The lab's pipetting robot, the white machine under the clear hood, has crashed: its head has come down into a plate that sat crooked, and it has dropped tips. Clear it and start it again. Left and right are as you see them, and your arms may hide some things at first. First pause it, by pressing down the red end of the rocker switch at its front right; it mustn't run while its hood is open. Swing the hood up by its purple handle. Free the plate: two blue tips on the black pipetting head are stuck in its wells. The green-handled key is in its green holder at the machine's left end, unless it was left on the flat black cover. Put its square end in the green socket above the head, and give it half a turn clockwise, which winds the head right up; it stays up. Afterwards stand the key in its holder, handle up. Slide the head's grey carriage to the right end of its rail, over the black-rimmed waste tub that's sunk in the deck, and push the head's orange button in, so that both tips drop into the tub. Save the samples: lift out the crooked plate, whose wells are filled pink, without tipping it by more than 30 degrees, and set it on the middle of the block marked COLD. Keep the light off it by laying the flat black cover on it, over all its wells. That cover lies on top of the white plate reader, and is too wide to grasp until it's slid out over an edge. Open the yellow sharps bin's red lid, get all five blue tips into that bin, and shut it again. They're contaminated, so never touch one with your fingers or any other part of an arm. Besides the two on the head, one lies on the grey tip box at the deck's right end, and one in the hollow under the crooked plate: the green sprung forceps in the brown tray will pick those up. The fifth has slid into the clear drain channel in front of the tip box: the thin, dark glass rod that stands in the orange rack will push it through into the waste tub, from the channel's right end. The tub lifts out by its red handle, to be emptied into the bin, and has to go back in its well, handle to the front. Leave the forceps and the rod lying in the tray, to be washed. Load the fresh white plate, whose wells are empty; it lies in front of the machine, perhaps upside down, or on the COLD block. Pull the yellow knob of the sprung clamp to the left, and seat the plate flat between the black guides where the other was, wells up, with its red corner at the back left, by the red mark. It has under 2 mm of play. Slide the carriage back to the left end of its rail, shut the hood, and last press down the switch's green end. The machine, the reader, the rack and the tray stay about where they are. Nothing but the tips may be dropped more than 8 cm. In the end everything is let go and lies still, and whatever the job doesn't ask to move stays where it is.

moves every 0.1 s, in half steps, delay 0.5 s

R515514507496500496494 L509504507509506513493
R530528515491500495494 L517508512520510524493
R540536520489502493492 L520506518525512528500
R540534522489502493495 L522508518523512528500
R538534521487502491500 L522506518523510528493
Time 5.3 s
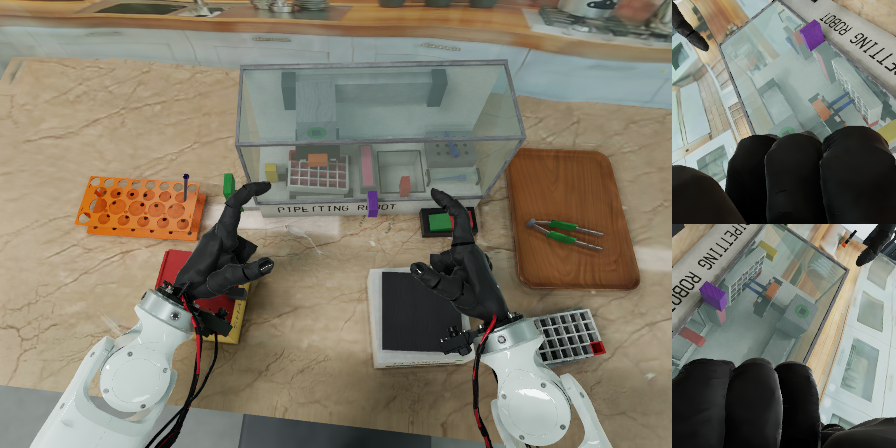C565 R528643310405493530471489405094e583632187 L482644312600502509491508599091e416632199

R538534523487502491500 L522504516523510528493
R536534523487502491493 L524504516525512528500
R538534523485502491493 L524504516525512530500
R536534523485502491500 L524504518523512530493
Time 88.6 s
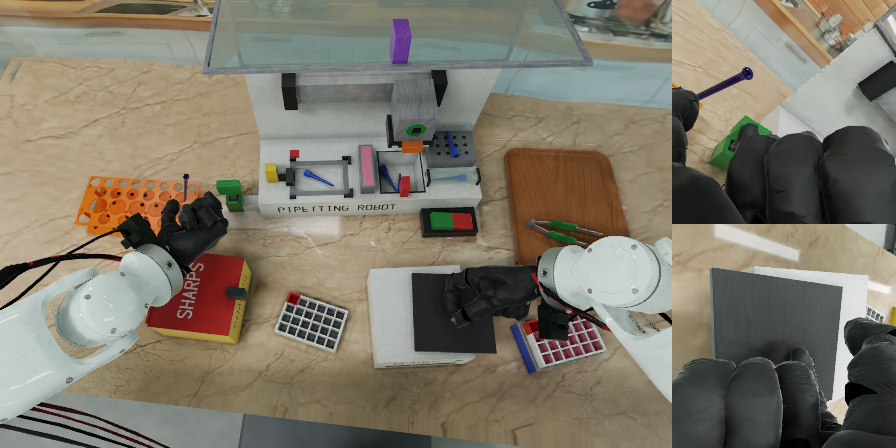C565 R548667292426542448495419442036e615608221 L444663338458520589589527536037e384602234

R542476518480506502500
R553480529480510500500
R551488529480510500500
R551500527480512502500
R549508526480514502500
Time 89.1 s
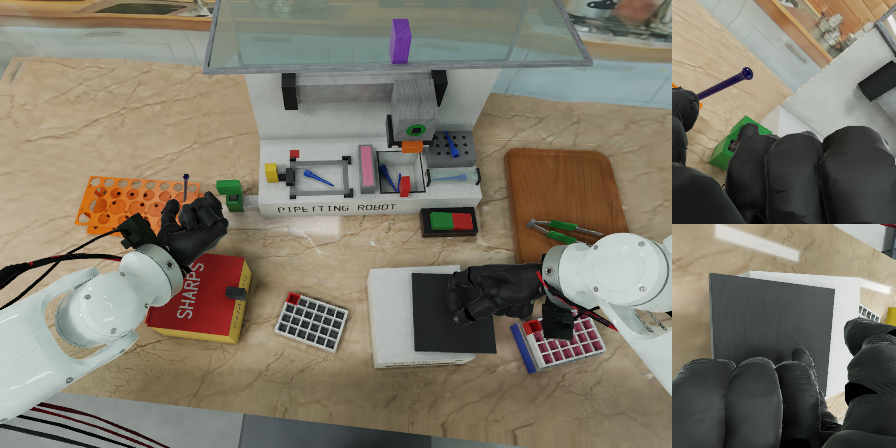C565 R549664291426540446496417445036e615606222 L444663338458520589589527536037e384602234

R548518522480514502500
R546522520480516502500
R542534514478516502500
R535542509478516502500e487498533
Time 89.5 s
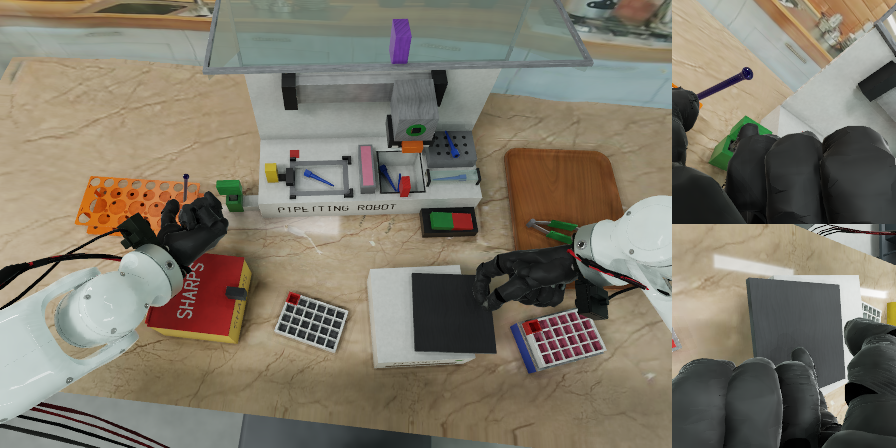C565 R560661296422531446493409458036e614606227 L444663338458520589589527536037e384602234

R516528504486508501500e494492523
R504528496486504499500
R491530491484504503500
R491534487482506504500
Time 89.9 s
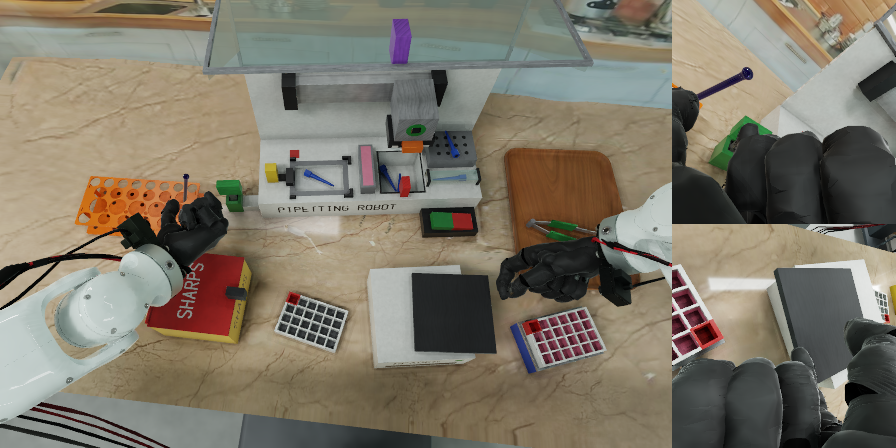C565 R569665300416523450490405472036e612606231 L444663338458520589589527536037e384602234

R495520494490504503500
R489510493494500503500
R485506491494498503500e501490510
R485508489492498503500e501488512
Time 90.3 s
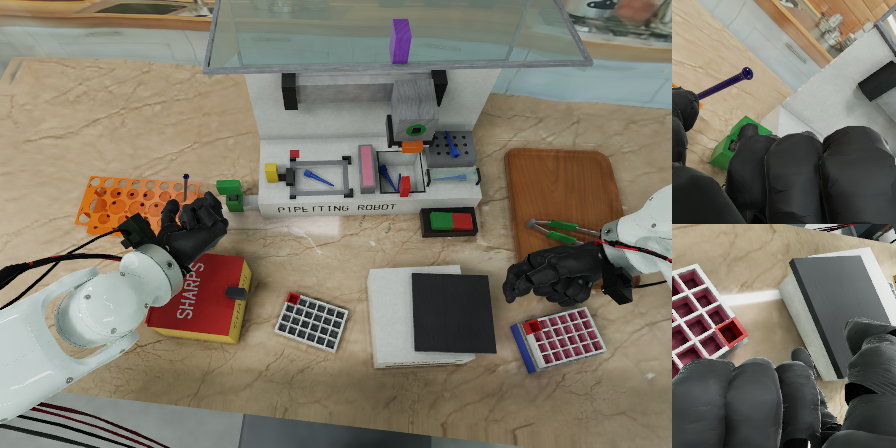C565 R572671300413516454490402484036e610606236 L444663338458520589589527536037e384602234

R495512490494498499500
R493510493496498498500
R487508491494498501500
R487506491
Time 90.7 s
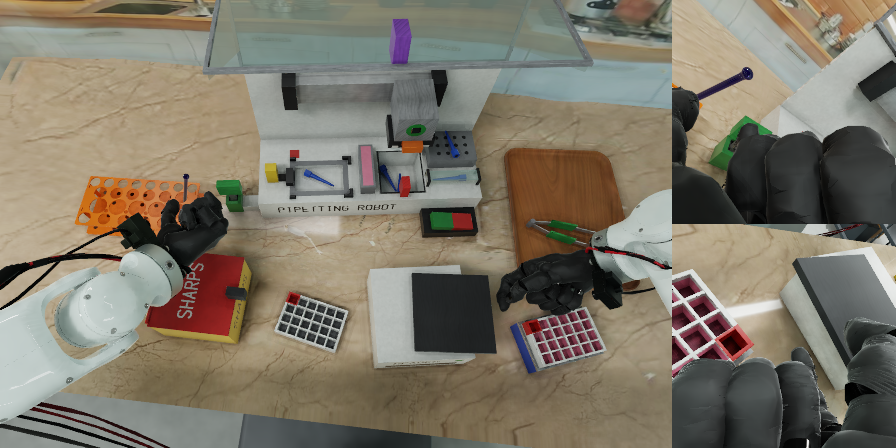C565 R570674298412511455493401491036e608608238 L444663338458520589589527536037e384602234

R493506495
R496504496e502494504
R498504498e502492504
R504504498
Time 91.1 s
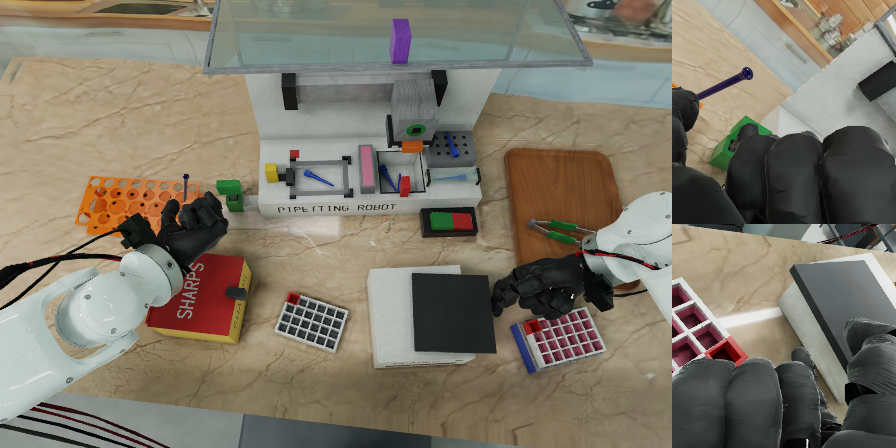C565 R568675296412508453493400495036e608607239 L444663338458520589589527536037e384602234

hold
hold
hold
hold
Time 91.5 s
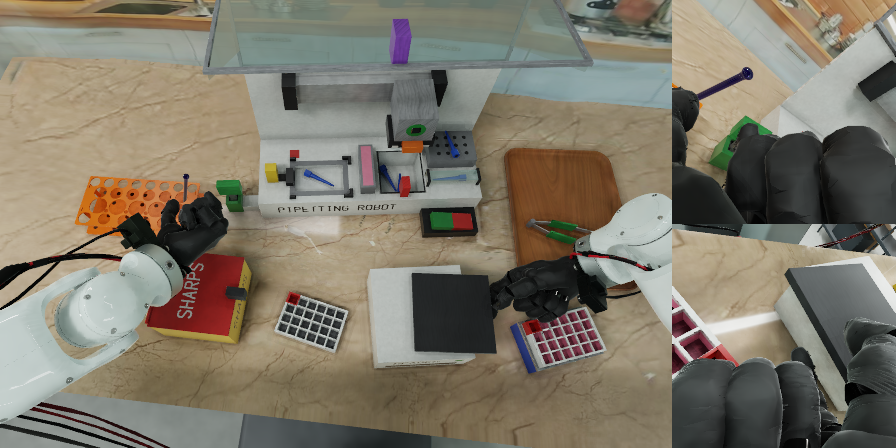C565 R566676296412507453494400496036e608607240 L444663338458520589589527536037e384602234

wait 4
R480500500
R462502500
R466502497
R470500497
R470500499
R476500498
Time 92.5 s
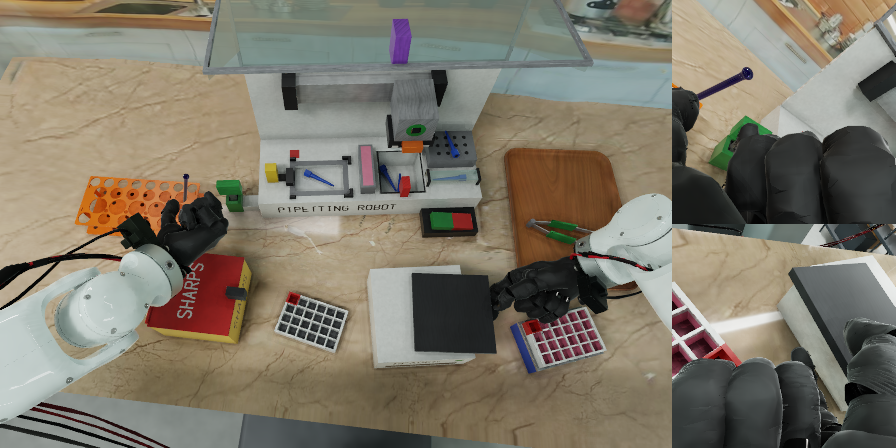C565 R566676296412508453493400496036e608607240 L444663338458520589589527536037e384602234

R488500499498500502464e501494508
R494500499498500500464e501492508
hold
hold
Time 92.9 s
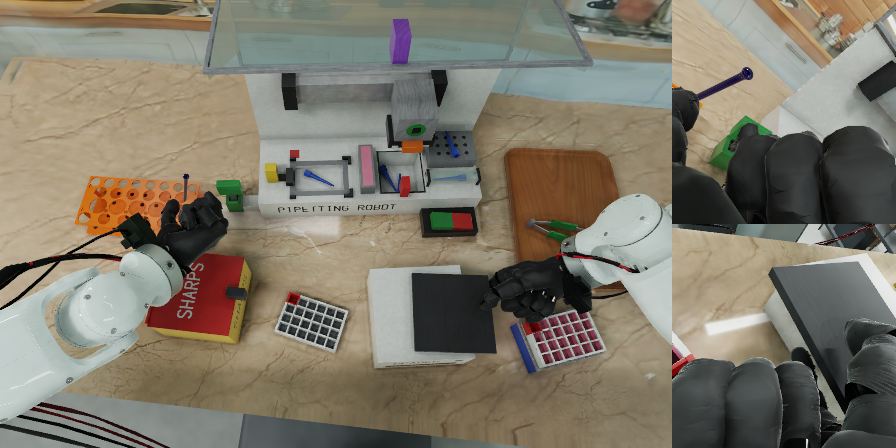C565 R561677296412508453493400496036e608607239 L444663338458520589589527536037e384602234

hold
hold
R500478502
R500456502
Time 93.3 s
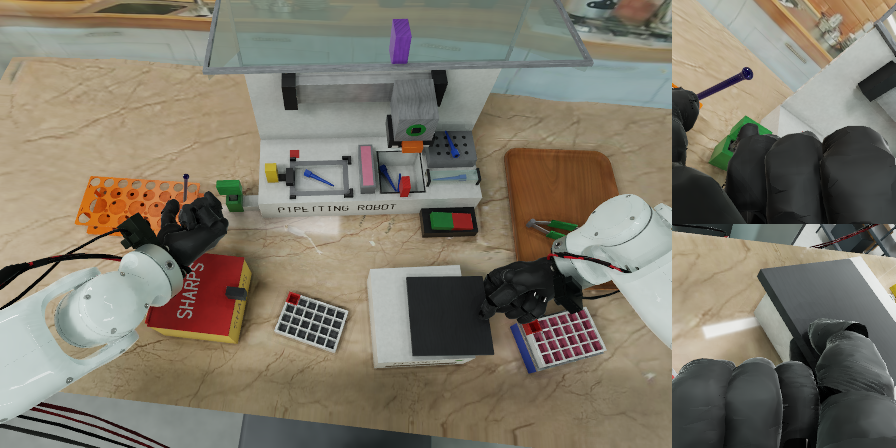C565 R558676295412507453494400497004e608607240 L444663338458520589589527536037e384602234

R498464502
R498484502
R498494500
R498494500
R498496500
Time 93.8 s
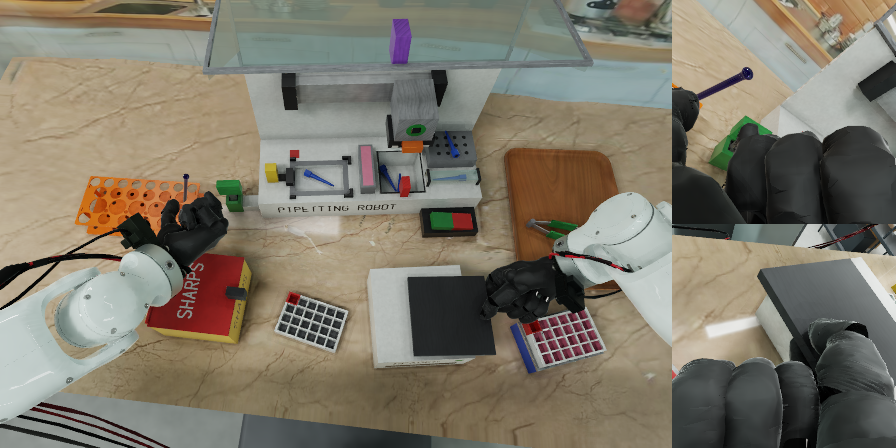C565 R559673295412508453493400497004e609606240 L444663338458520589589526536037e384602234

hold
hold
hold
hold
hold
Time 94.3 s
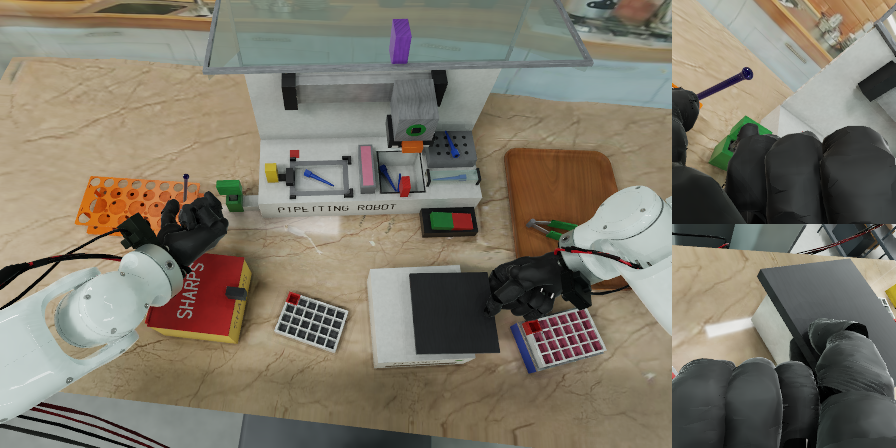C565 R559671295412508453493400497004e610604239 L444663338458520589589527536037e384602234

R498498524500514502499
R498498546500528502499
R502500544500536500499
R503498532498538500499
R509494515498538500499
R513492505500538498499
R517490488500536498499
R518488476498536500499
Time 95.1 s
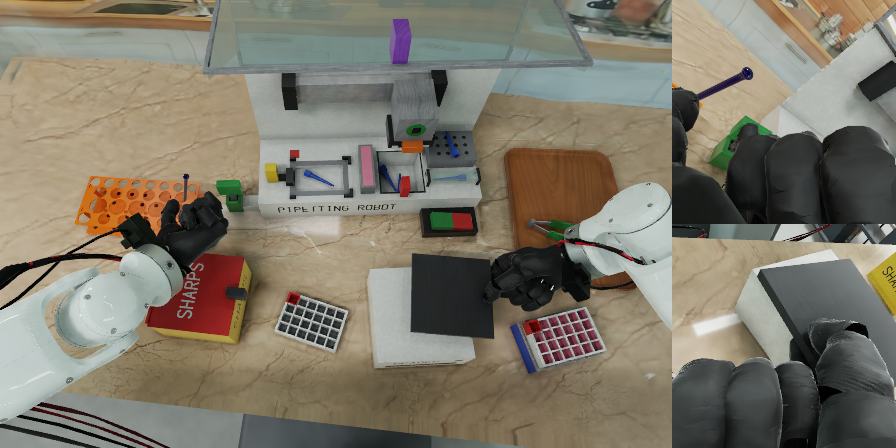C565 R558670303405507469494400497004e611605237 L444663338458520589589527536037e384602234

R524490462498536500499
R528490453498536498499
R531494445496534496499
R530494439496530498499
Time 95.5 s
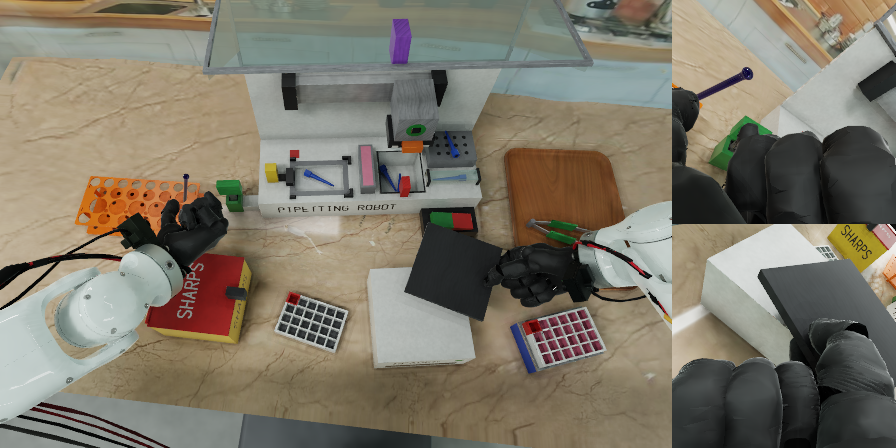C565 R560667307400506497494400499004e615604227 L444663338458520589589527536037e384602234

R532498439496526498499e532398453
R532504437496524496499e528376479
R534508437495522494499
R532510435494520497499
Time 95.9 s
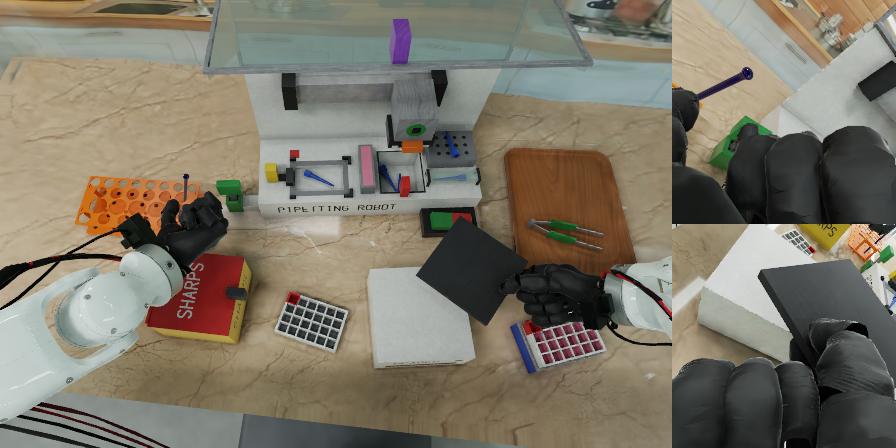C565 R565663301403505525495400501004e621596212 L444663338458520589589527536037e384602234

R536514434492518497499
R538516434491518495499
R539516442496520496499
R539518446496518498499
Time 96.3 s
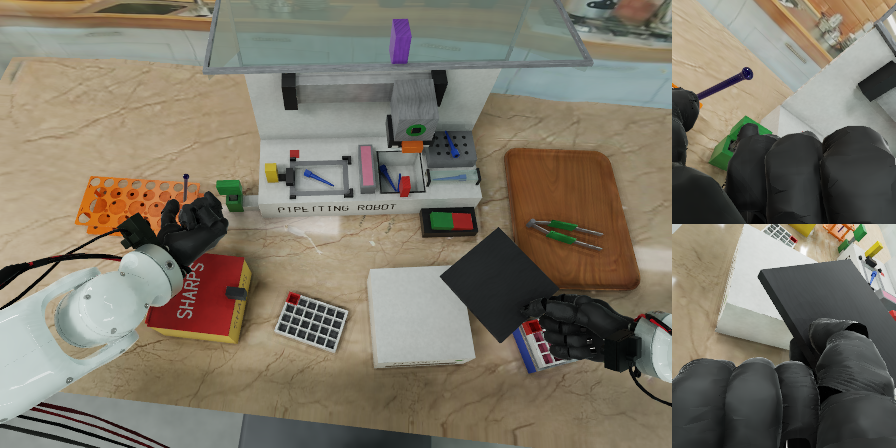C565 R572660292411503545497400500004e625576206 L444663338458520589589527536037e384602234

R542522452496518498499
R542522460496518498499
R541528466496516500499
R544534472498516500499
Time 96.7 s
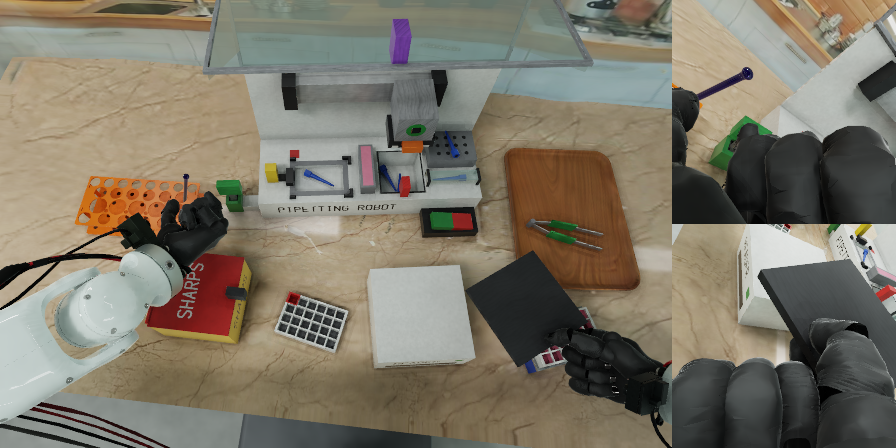C565 R579661282418505558496400502004e625558210 L444663338458520589589527536037e384602234

R526526481498510500499
R521526488496506500499
R524526496498506500499
R526526496498508500499
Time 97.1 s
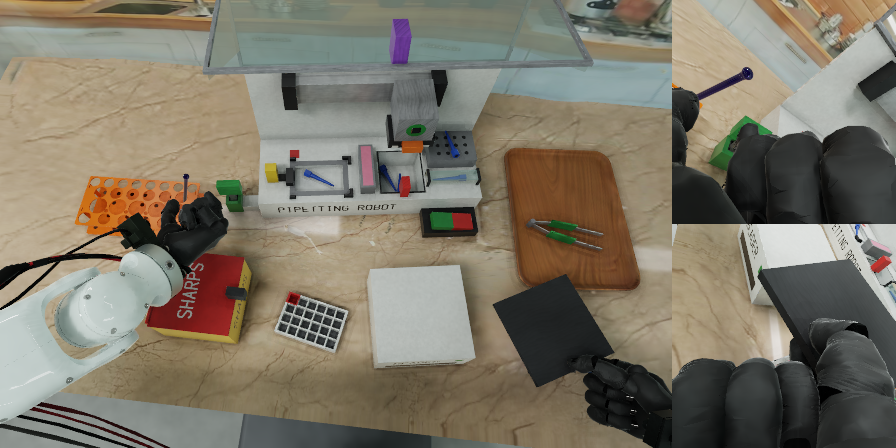C565 R588665275426505567496400504004e625554211 L444663338458520589589527536037e384602234

R514518497
R510516497
R510516499500502500499
R510516499
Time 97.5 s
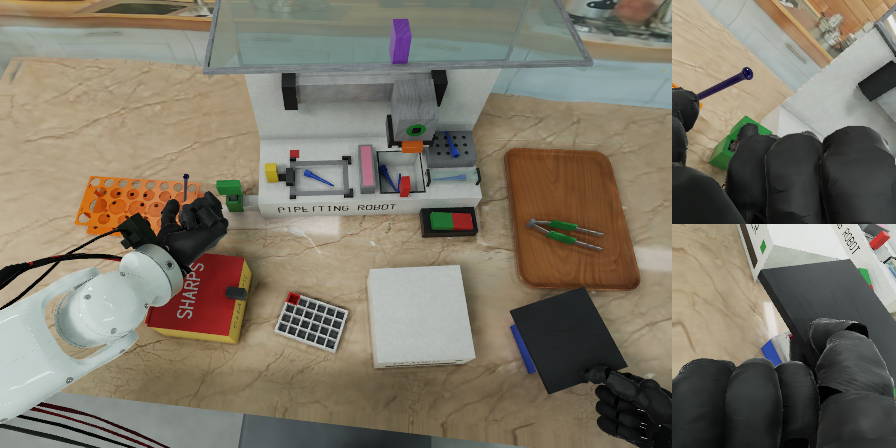C565 R593670273431506572496400505004e625557210 L444663338458520589589527536037e384602234

R508514499500502500499
R508514501
R508514499498502500499
R508512499
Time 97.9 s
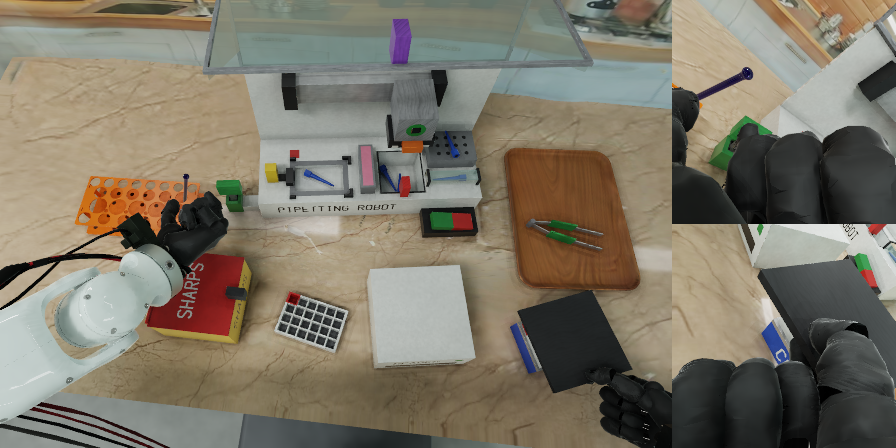C565 R596673273433506574497400505004e626560209 L444663338458520589589527536037e384602234

R504508498
R500504498
R500502496
R500504496
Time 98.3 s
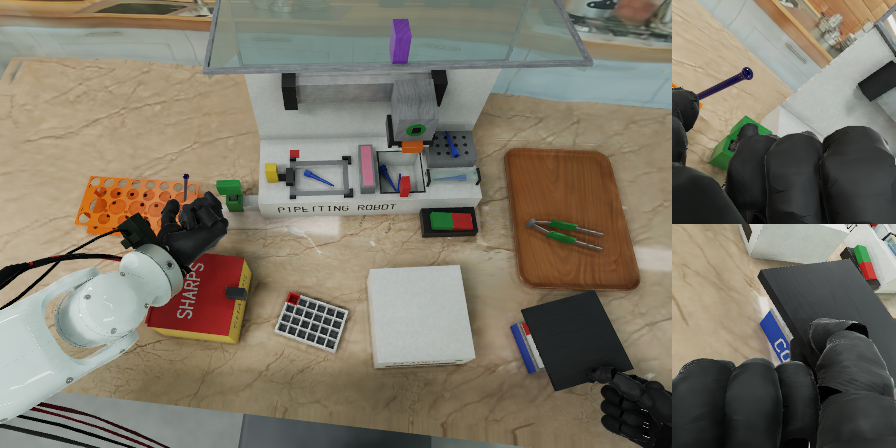C565 R598675274434506575497400505004e626563208 L444663338458520589589527536037e384602234

R500504496
R500504496
hold
hold
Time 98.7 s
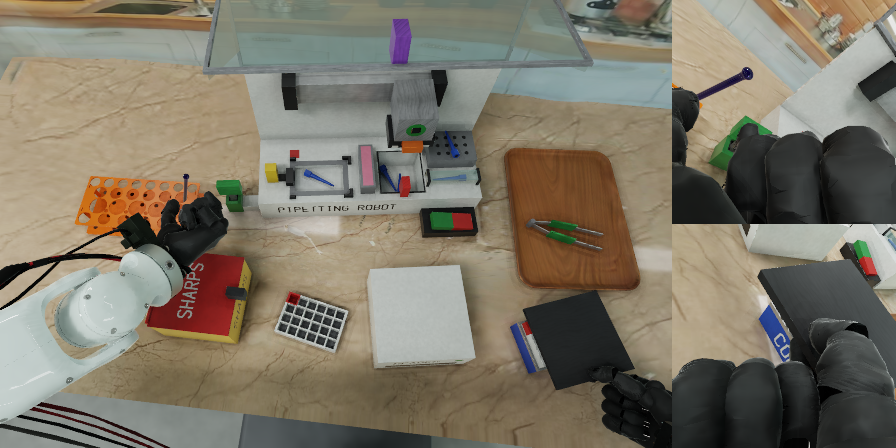C565 R599676274434506575497400505004e626564208 L444663338458520589589527536037e384602234

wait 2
R498514498500502500499
R498526498498504502499
R498526498
R500520502
R500510502500500500535
R500502502500500500535
R502500502500500500519
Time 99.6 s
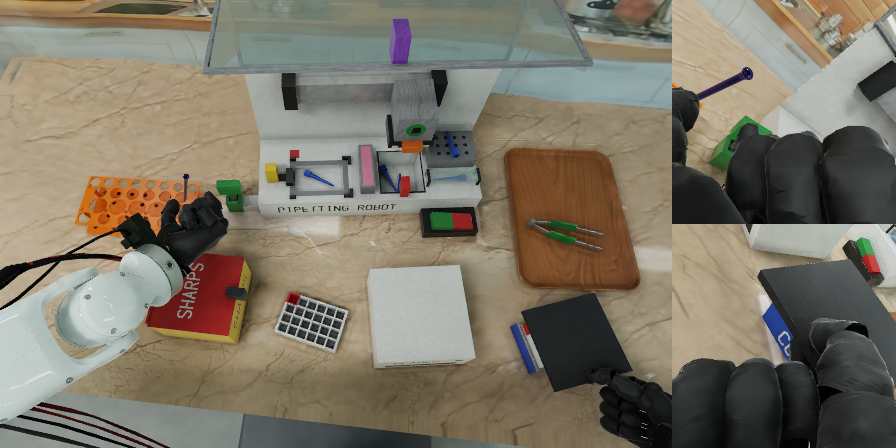C565 R598678273435506575498400507004e626566207 L444663338458520589589527536037e384602234

hold
hold
hold
hold
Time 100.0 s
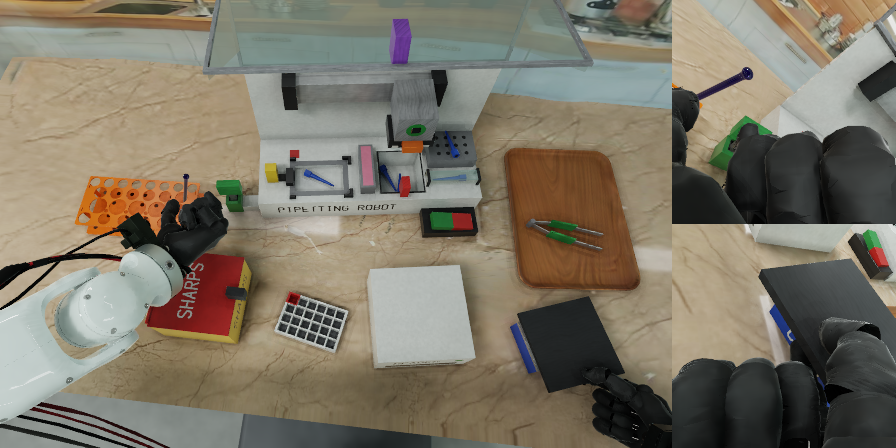C565 R598681273435506576498400507031e626570205 L444663338458520589589527536037e384602234

R503500488
R506500477
R507502469
R504502480
R502502484
R504502484
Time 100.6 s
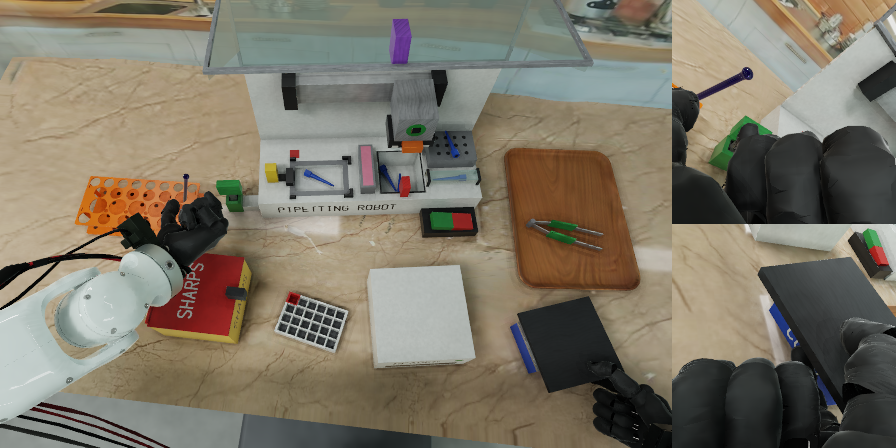C565 R598681273435506576498400506033e626569206 L444663338458520589589527536037e384602234

R504502480
R504502480
R504502480
R502502482
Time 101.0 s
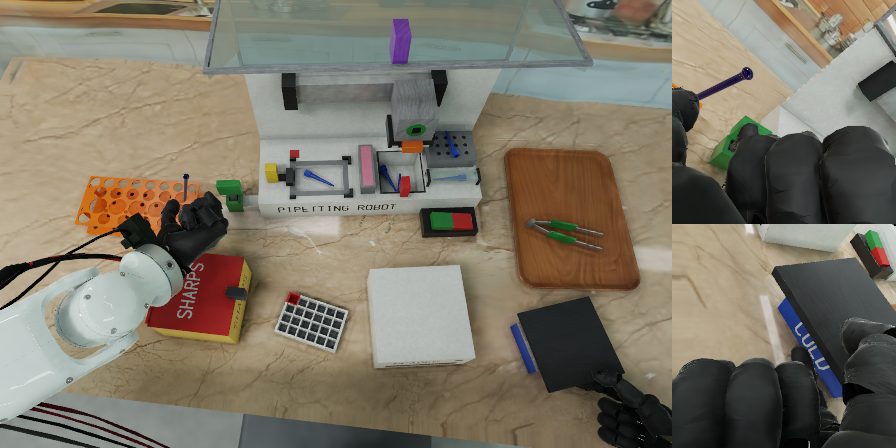C565 R599681270435506576498400506033e626568206 L444663338458520589589527536037e384602234

R503502488
R501502494
R502500496
R502500496
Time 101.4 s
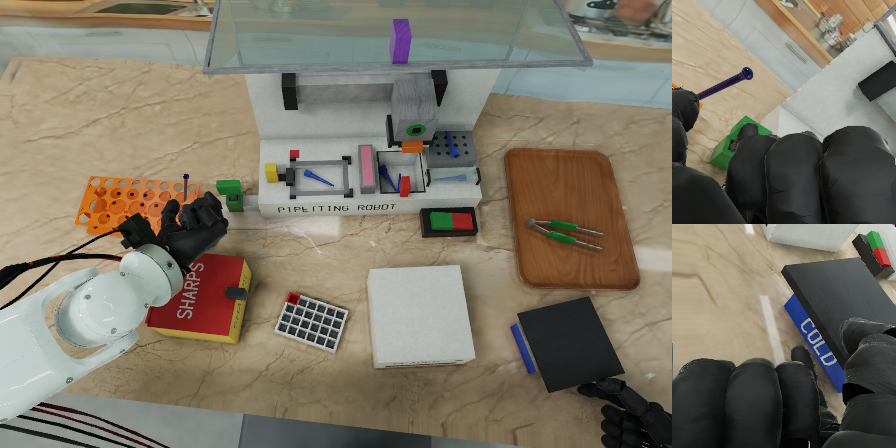C565 R600681267435506576498400506033e626567206 L444663338458520589589527536037e384602234

R502502496
R500502496
hold
hold
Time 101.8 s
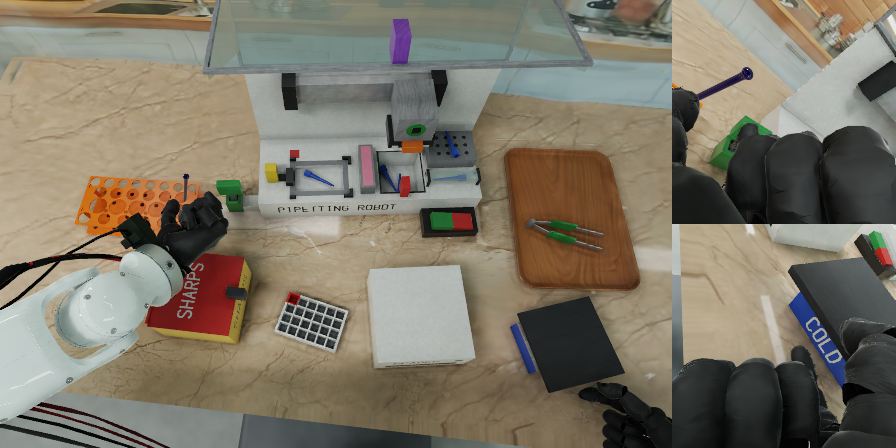C565 R600681266435506576498400506033e626567207 L444663338458520589589527536037e384602234

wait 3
L492506519
L483512538502502502500
L482510542
L485508534
L494502519500500500464
L499500508500500502464
L500498502
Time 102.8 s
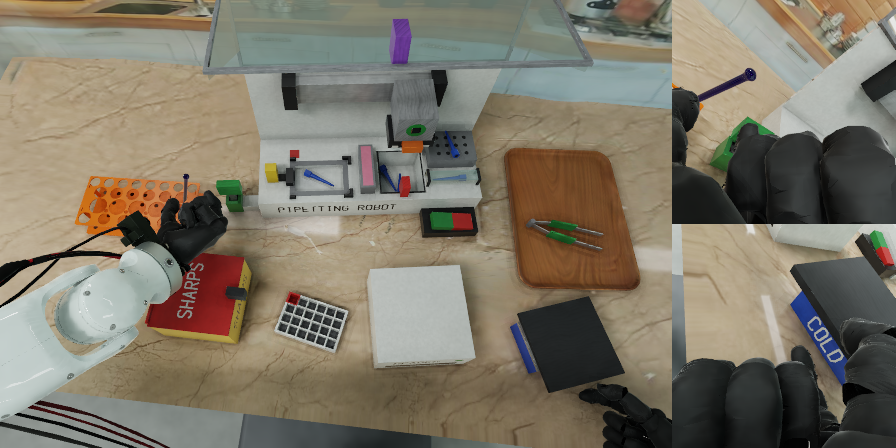C565 R600681265435506576498400507033e626567207 L442665341459519589590527535037e385603234

hold
hold
hold
L508478499
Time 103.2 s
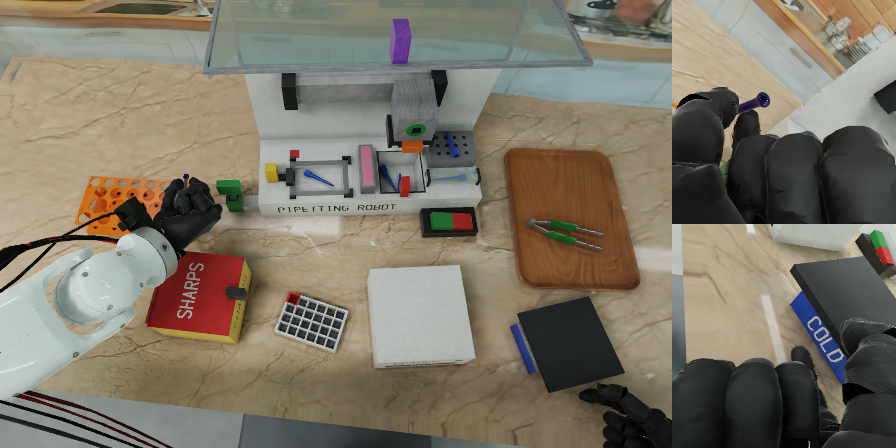C565 R600681265435506576498400507033e626567207 L440666345459519589589527535003e386604236

L514454499
L518438500
L516438498
L518440498
L518438498
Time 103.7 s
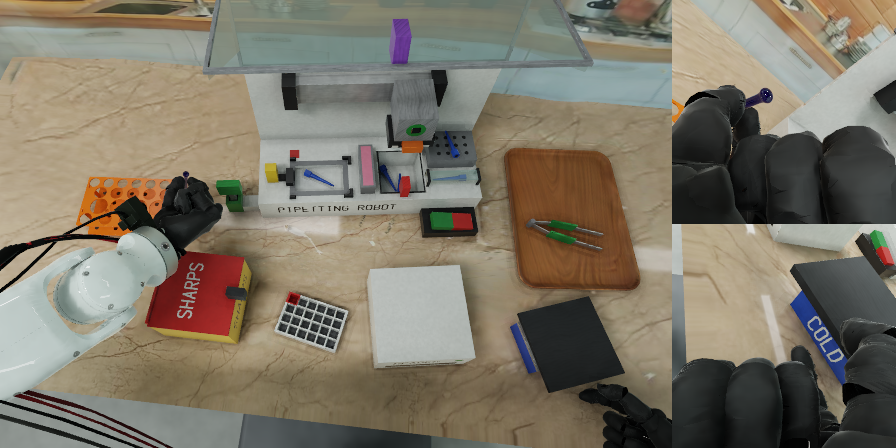C565 R600681265435506576498400507033e626566207 L441665345459519589589528535000e386604236

L510462501
L504484502
hold
hold
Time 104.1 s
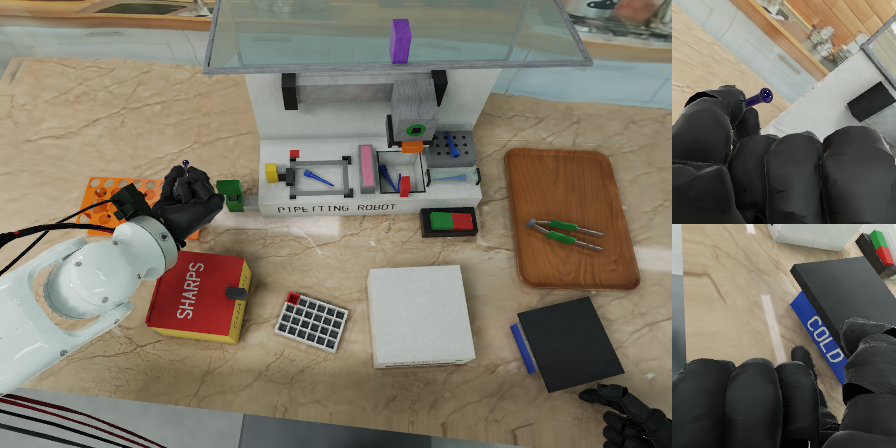C565 R600681265435506576498400507033e626566207 L444655345459519589589528535000e384601236

R499472490497488492500 L519498490499502494500
R496444480493476485500 L537496482499504488500
R498450484495480486500 L533498485499504490500
R489448495499478488500 L535500485497504490500
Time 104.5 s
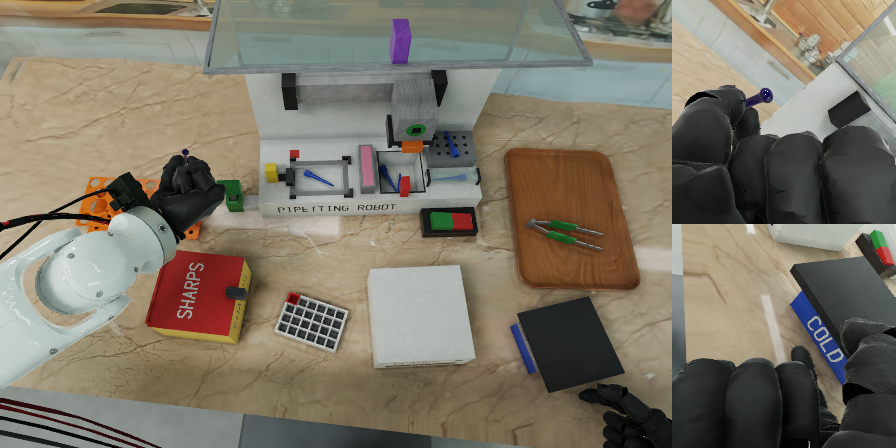C565 R600681265435506576498400507033e626564208 L445648345459519589589528535000e384599236

R480438502503472488500 L542498480497504488500
R487450509505478491500 L535496485499502490500
R480456520507480493500 L535498485497502488500
R469450531513476493500 L541498482495504484500
R473456535513480493500 L535496485497504486500
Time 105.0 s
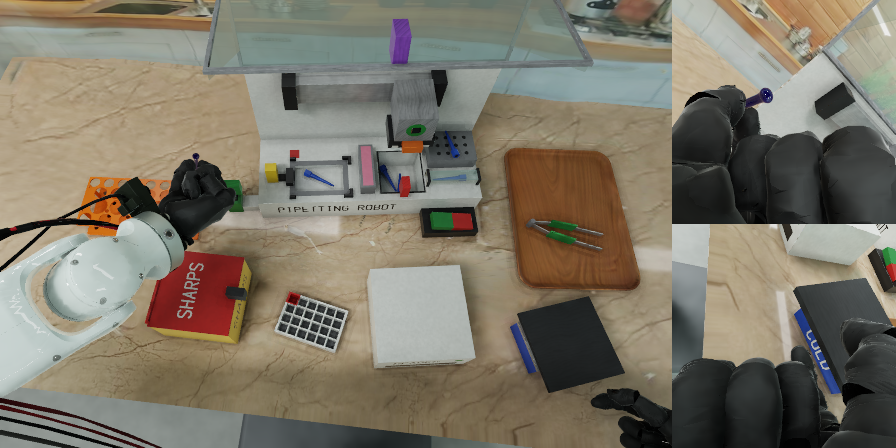C565 R599672262427514566489401509033e624554212 L451648342462522590592523533000e384600236

R473466535514484495500 L537496484497504484500
R468468541518482494500 L548496481494504480500
R464470546520482494500 L556496481492504477500
R464472546518484496500 L556494481492502475500
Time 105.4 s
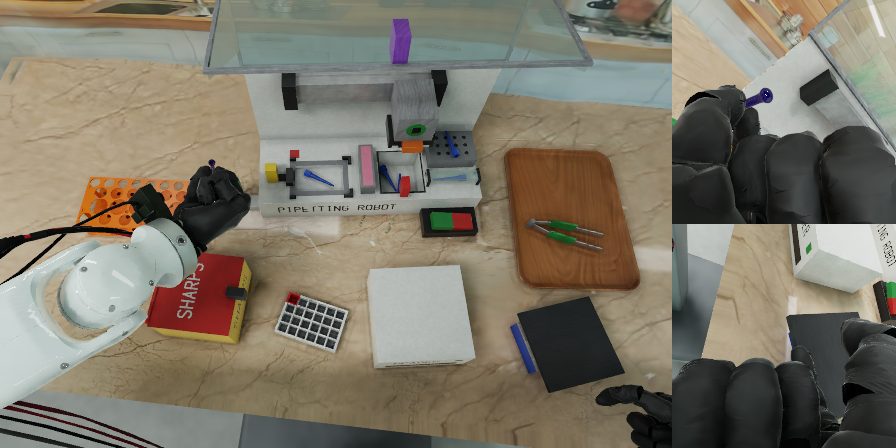C565 R595663264417517554481402503033e621544216 L458647339466527590594516531000e385601236

R462476546518484496500 L555494483489502473500
R462478546518486494500 L557494483487504471500
R460482546518488494500 L555492485487502469500
R460484544518486494500 L555494485487502467500
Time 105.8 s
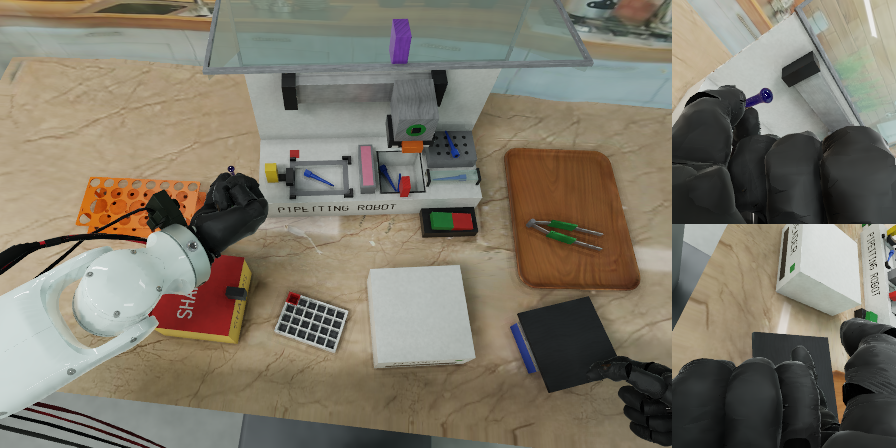C565 R589655272411516543477404488033e620540217 L468646335473535590596503527000e386605236

R460486544518488494500 L555494487487502465500
R460488544516488495500 L555496487485502465500
R456488540515488493500 L555496489485502465500
R456488542517488490500 L553494489485500465500
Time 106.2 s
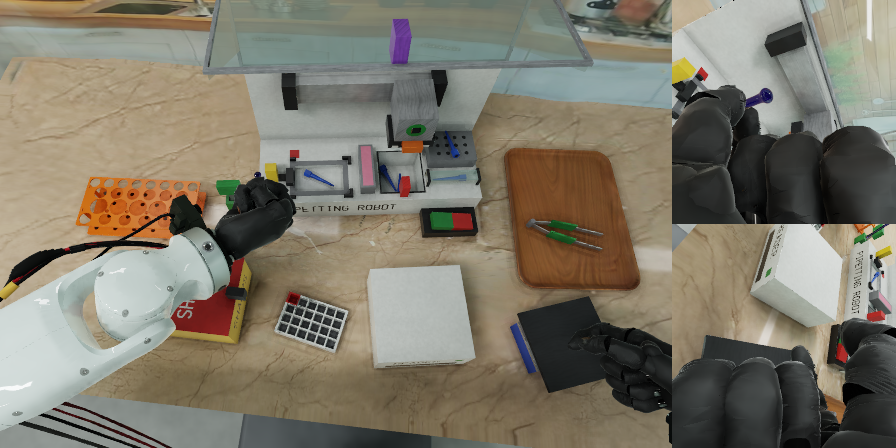C565 R582651281408516536474407474033e620542217 L479645332483548586595485526000e390610236

R454490541515486491500 L553496489483500465500
R456492540513488489500 L555496489483502465500
R453492539513488485500 L555496489485502467500
R451494535510486483500 L555496487485502469500
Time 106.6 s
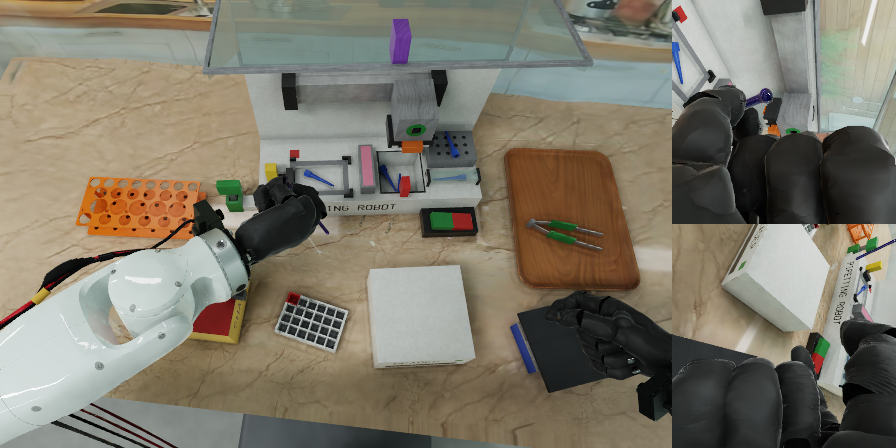C565 R574649289406518530471413461033e622546216 L491643329499559581589464527000e394615236

R468494521505492491500e508534497 L533498491490502481500
R471498515503492492500e505522506 L528500493493502485500
R469500515503490486500 L531500493490500483500
R465496515505488485500 L533498491490500483500
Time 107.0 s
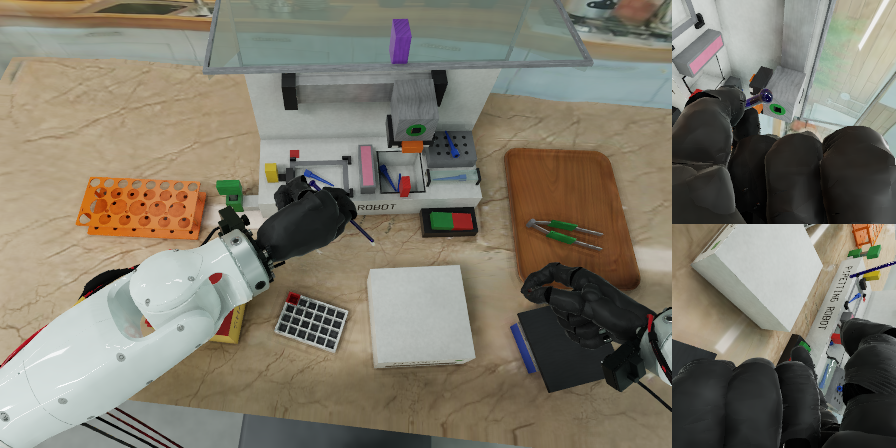C565 R567648296406524523467419451033e624552217 L501642327513566574580449531000e399621236

R478500506501492490500 L522500494495502488500
R492502501 L516502495497502492500
L516502495495500492500
L518502494495500492500
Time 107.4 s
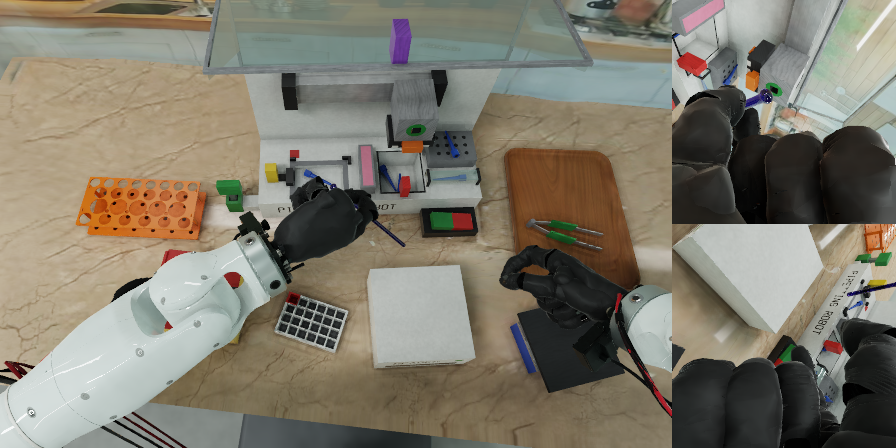C565 R560648301407534517462425445033e624556219 L509641325525568569571439535000e404625236

L516502495495500492500
L516502495495502492500
L516502495495502492500
L514502497495500494500
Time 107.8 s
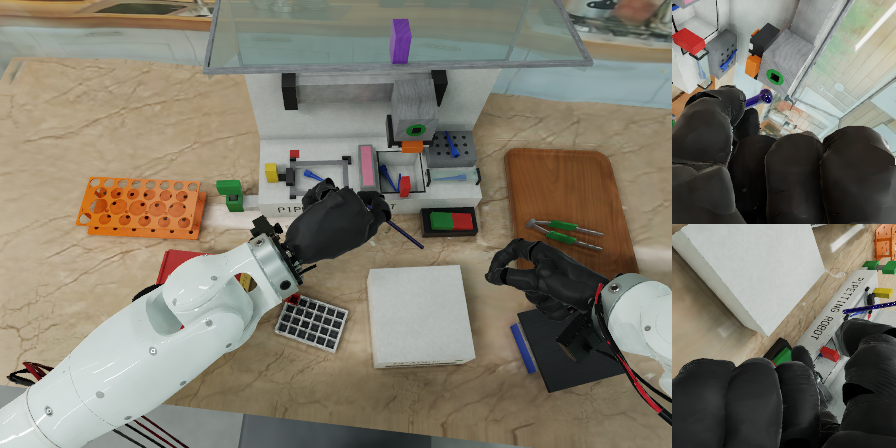C565 R557648302408538514461427443033e623555223 L513640324531568566567435536000e408628236

L508500497
L504502498
hold
hold
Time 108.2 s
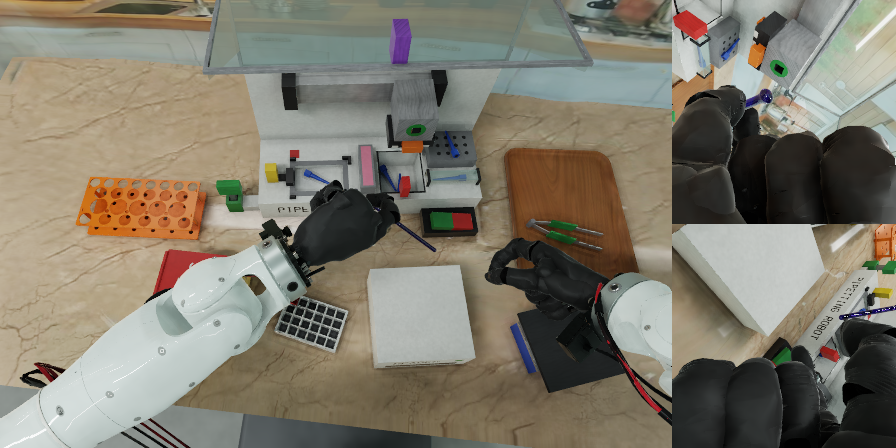C565 R557648302408538514461427443033e623555223 L516640323535568564564433537000e410629235

hold
hold
hold
hold
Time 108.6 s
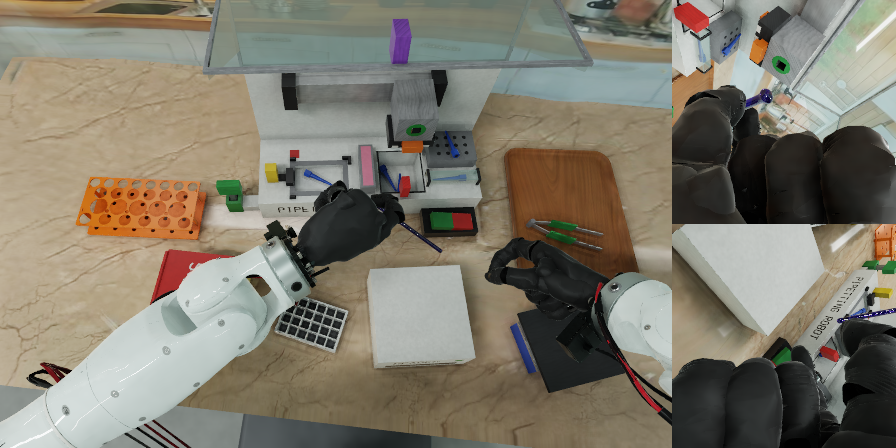C565 R557648302408538514461427443033e623555223 L517640323536569564563432538000e411630235

R502498500e502502496
R506496501504496500500e503506488
R514492501506494497500e508512475
R524490500508494495500e511518463
R526488502510492495500e512526455
R526490502510490495500e511536449
R524492500511488493500e509548447
R520496500511486491500e507558449
R510500503511486491500e504570457
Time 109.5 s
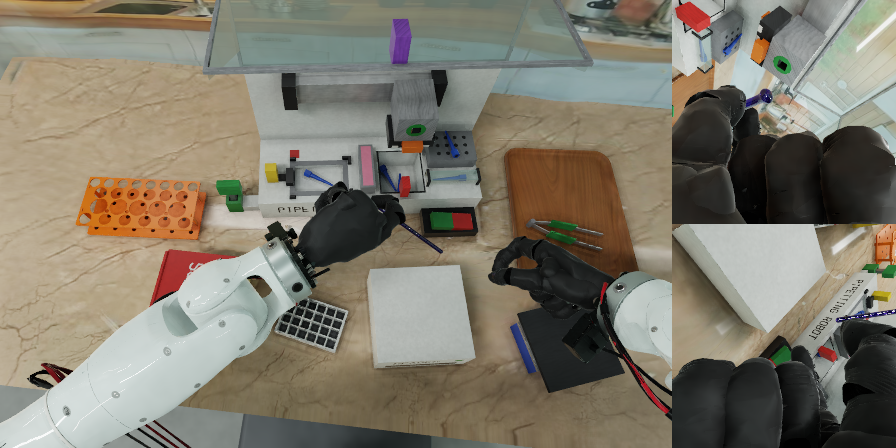C565 R559647302409540511462431439033e624557219 L517640323536569563563432538000e411630235

R501504508511486491500e499578468
R487508513509482491500e494588480
R480510518509482491500e489592493
R466510525511482489500e483590510
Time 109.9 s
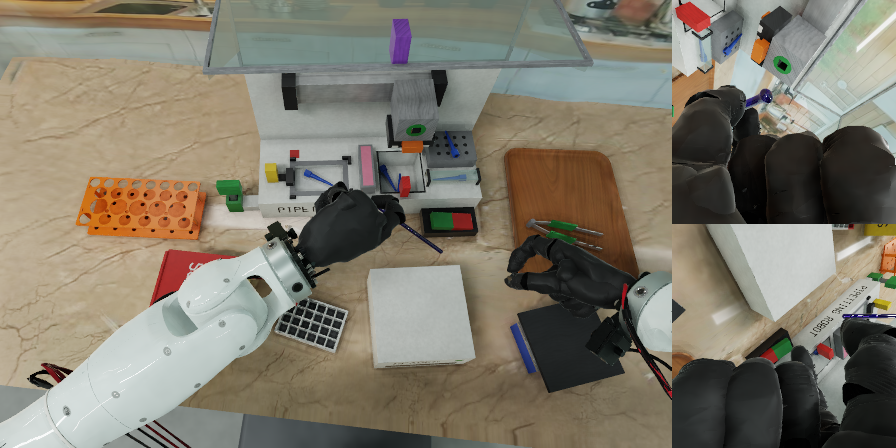C565 R563646300411546504465438430033e626566210 L517641323536569563563432538000e411630235

R457506532511482487500e480586522
R449502535509482489500e475580536
R445494539511482489500e474570545
R446492541511482487500e473560551
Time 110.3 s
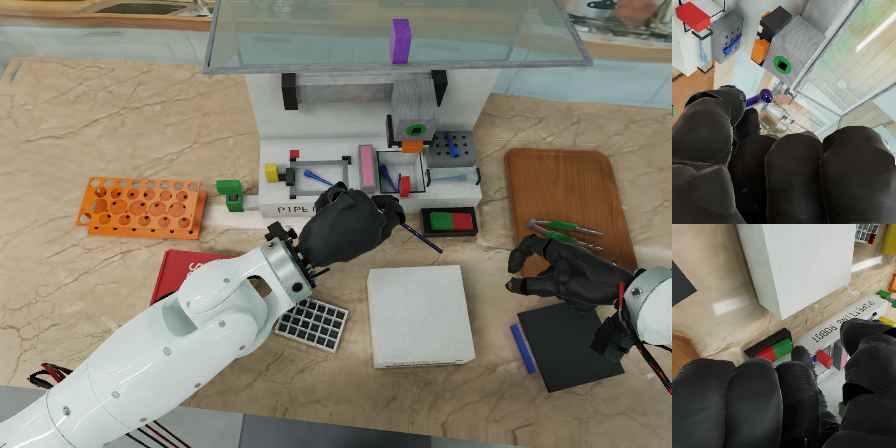C565 R563649301416554495469445422034e625581206 L517641323536569563563432538000e411630235

R447488539509484487500e471550553
R451484537509488487500e473540551
R459484532509490489500e478528544
R466488523505492493500e483518534
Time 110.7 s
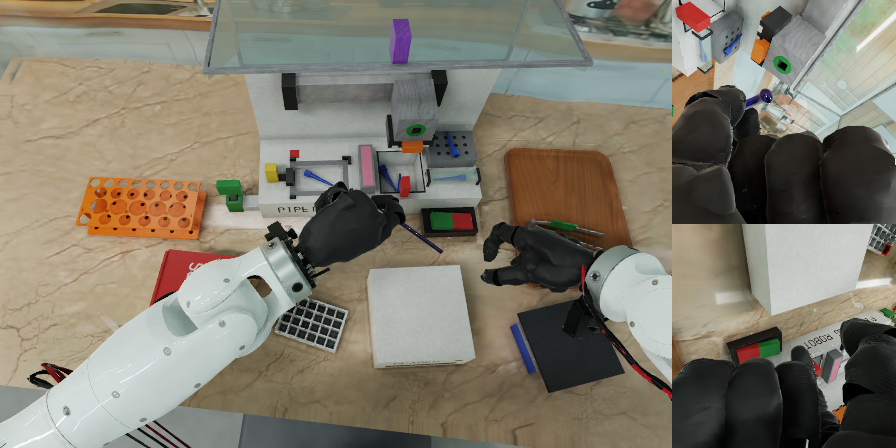C565 R556651307423563489474453416034e622595209 L517641323536569563563432538000e411630235

R479492514504496498500e490512521
R491496507e495506509
hold
hold
